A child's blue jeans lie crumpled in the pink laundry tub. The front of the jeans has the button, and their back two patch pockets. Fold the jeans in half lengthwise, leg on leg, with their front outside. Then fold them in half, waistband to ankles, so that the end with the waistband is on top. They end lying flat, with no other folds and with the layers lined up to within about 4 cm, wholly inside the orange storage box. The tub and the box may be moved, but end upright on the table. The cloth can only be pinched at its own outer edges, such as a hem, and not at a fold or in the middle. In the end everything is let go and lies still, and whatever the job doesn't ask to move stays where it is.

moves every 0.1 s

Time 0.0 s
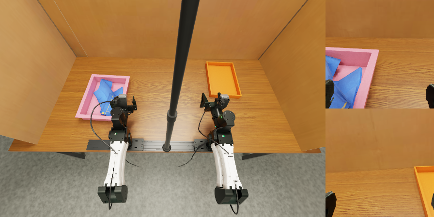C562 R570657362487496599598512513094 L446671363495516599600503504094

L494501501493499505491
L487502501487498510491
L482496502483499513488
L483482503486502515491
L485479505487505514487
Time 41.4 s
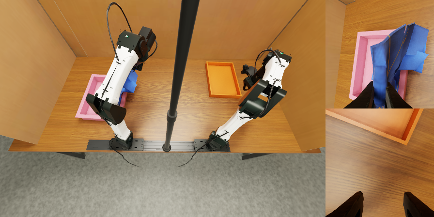C562 R631665377507599511594490534040 L456626382452574547585552504011

L535527494493502483490
L541530493492501480490
L542531492490501478490
L543531492489500478490
L545531491489500478490
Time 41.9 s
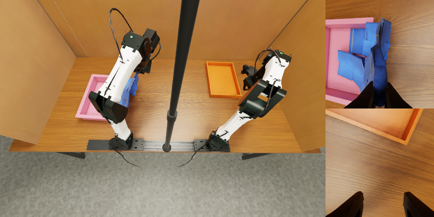C562 R631665377507599511594490534040 L470634380476589539596527498011

L536525493491500484490
L536525492491500485490
L539526493490500484490
L535524493490500487490
L536526493489497489490
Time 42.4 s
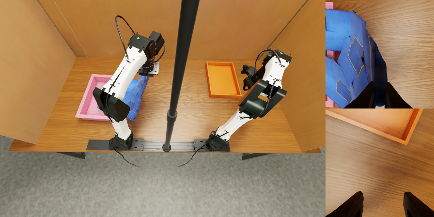C562 R631665377507599511594490534040 L483642379495595530600506497011

L539527493490495491490
L534523494491494493490
L535523494492494494490
L537522495492494495490
L542523496492494495490
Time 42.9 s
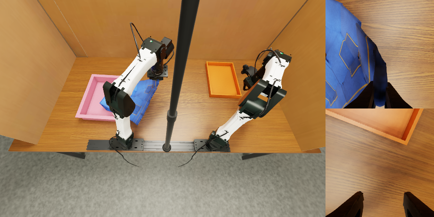C562 R631665377507599511594490534040 L496651377502598518600498502011

L531516497495495496490
L531514498495494496490
L534513498495493496490
L541519498493493497490
L532517496494494498490
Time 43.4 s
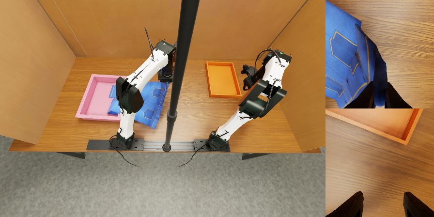C562 R631665377507599511594490534040 L510658378506599511599493508011

L530517498495496498490
L533516501497497498490
L539520503498498498490
L531518500
L530518503500501499490
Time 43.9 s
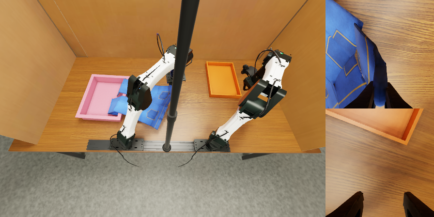C562 R631665377507599511594490534040 L521666379508599507599492511011

L531517508503502499490
L536522511504504499490
L527520505502504501490
L527520506503504501490
L530518510505504500490
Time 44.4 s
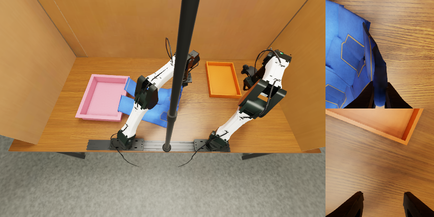C562 R631665377507599511594490534040 L533673384512599510599488507011

L535521513505505500490
L525519507503504501490
L526519507505504500490
L531515511509504497490
L538516514511505496490
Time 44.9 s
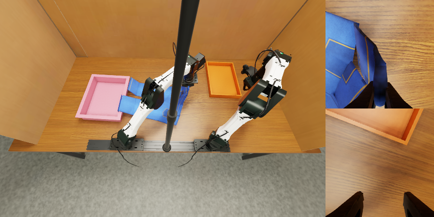C562 R631665377507599511594490534040 L546679390519597516598481502011

L526515506508504500490
L526515507508503499490
L531513512511503496490
L534514513512503495490
L525515505508503499490
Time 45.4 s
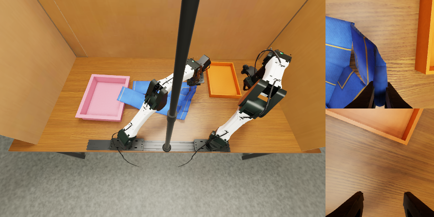C562 R631665377507599511594490534040 L559682396531591528595469496011

L519520500506502502490
L518520503506502502490
L517517504506501501490
L515514503506501501490
L514509502506501501490
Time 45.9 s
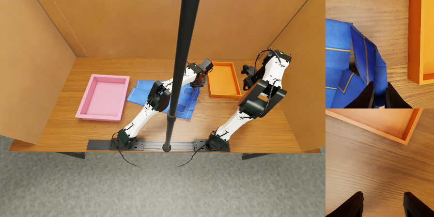C562 R631665377507599511594490534040 L566687399534588533594466493011

L512507500505501501490
L511509500505501501490
L511509501505501501490
L510510499504501502490
L509513498503501503490
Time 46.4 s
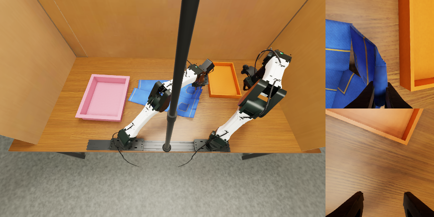C562 R631665377507599511594490534040 L569687401538585537592463491011

L508512497503501503490
L507507497503501503490
L505504497503501503490
L505504497503501503490
L504505496502501503490
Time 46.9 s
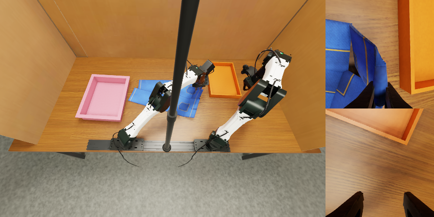C562 R631665377507599511594490534040 L570688401538585538592463490011

L504505496502501503490
L503505496502501503490
L501503497
L499502499
L498502501
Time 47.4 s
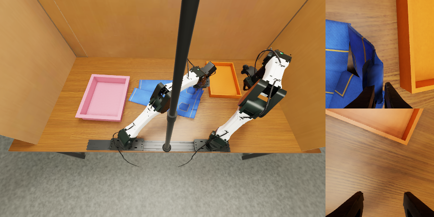C562 R631665377507599511594490534040 L571689400536585539593465489011

L498502500
L498502500
L499502500
L499502500
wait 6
L509500500501500497519
L519499501503500495519
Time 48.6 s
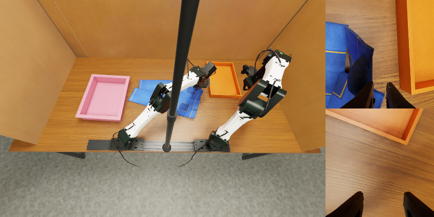C562 R631665377507599511594490534040 L572689400537584540593465488022

L525499500504500494515
L529499498505500493500
R488505507499494500500 L507494502500494494500
R475509514498489500500 L483490507496487495500
R477509512498490500500 L480490507495488496500
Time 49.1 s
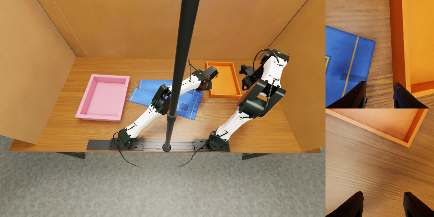C562 R628666379507599510592490538040 L576696399538584539592463491030

R472512515498488501500 L470481512495485495500
R471514517498487501500 L465466517495482493500
R475513514498489501500 L474462515497486493500
R472515516498488501500 L471462515497484493500
R470517517498486501500 L467468512495483494500
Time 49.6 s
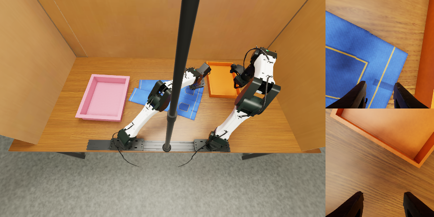C562 R618668385505599509585491551040 L563696403530587538593464511030

R475515514498488501500 L474471508496486494500
R472516514498488501500 L471471511495484494500
R470516517498487501500 L466471511494482494500
R474514514498489501500 L475471509496486494500
R471516515497488501500 L472470512496484493505
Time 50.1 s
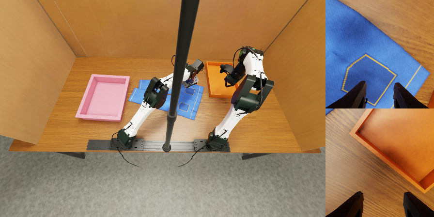C562 R608673390503600507576493564040 L551696407522591535589467531031

R470515518498487501500 L467471511495482493505
R475512516499489500500 L475471508497485493500
R473510519500488500500 L471471510497483493500
R471508522501487500500 L467472509495481494500
R476506520502489500500 L475473507496485495500
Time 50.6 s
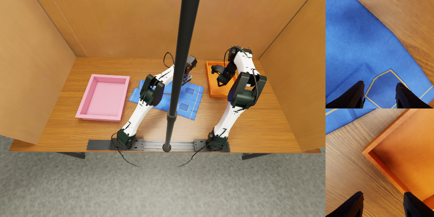C562 R597678395501600504566496575040 L538696410516594529581471551034

R473508521501488500500 L472473511497483494500
R470509522501488500500 L470470514497481493500
R474507519501490500500 L478469512499484493500
R471510519500489500500 L475468516500482493500
R470509523501488500500 L471470515500481493500
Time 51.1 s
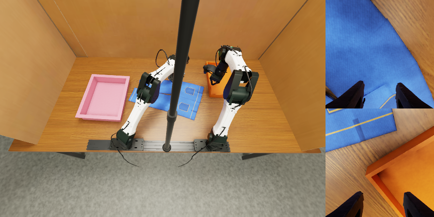C562 R588681402501600503555497583040 L526696412510597523569477568034

R471509521501489500500 L475471514500483493500
R467512520500488500500 L469474515499481494505
R466513521500487501500 L467475515498479494505
R471511518500489501500 L476476514500482494500
R469514517499489501500 L474484515499480495500
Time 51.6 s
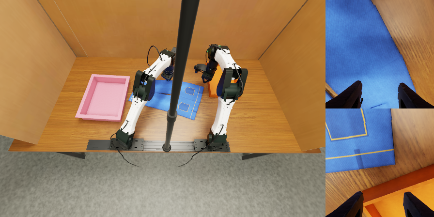C562 R576686409501600503542497591040 L513693417506598520552480583038

R467514519499489501500 L470492513496479495500
R472512515500491501500 L478495512498483496500
R471514514499490501500 L476505512496481496500
R470515516499490501500 L474510510495479497500
R466519519499489501500 L472514511495477496500
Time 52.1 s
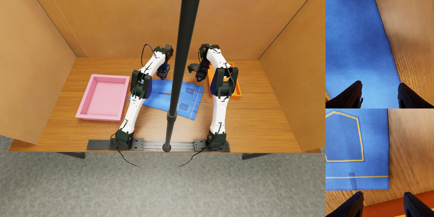C562 R567692416501600501531499595040 L503694421504599516532484593038

R465522516498489500500 L471514512495478497500
R470520513499490501500 L476511509496480497500
R475515512500492501500 L482509508497484497500
R480511510500494501500 L487506507498486497500
R481510508500494501500 L488505507499488497500
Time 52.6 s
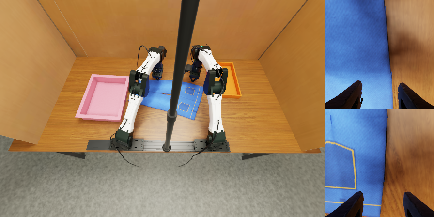C562 R558698421501600500522500598040 L493700424501599511513489599038

R483510506500495501500 L489504506499490497500
R484509505499495501500 L490502505499491498500
R485508504499496501500 L492504504498492498500
R485509505500496501500 L493504505499492498500
R485509504500496501500 L493503505499492498500
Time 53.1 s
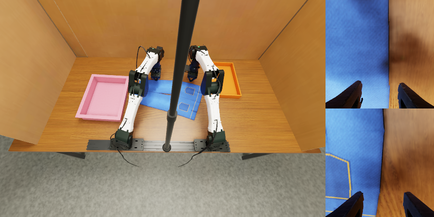C562 R555700423501600499518501598040 L490703425501600509505491599038

R485508503499496501500 L493500505500493498500
R488506502499497501500 L495499504500494498500
R490506502 L496498503500495498500
R491504501 L498497503500496498500
R491503500 L498498503500496498500
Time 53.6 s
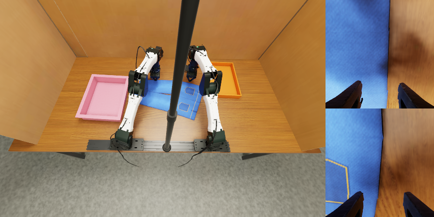C562 R554701424501600499517501599040 L489703425500600508502492600038

R491504500 L498498503501497498500
R491504500 L498497503501497498500
R493504500 L498498501500497498500
R495503499 L499497501
R497501500 L500497501
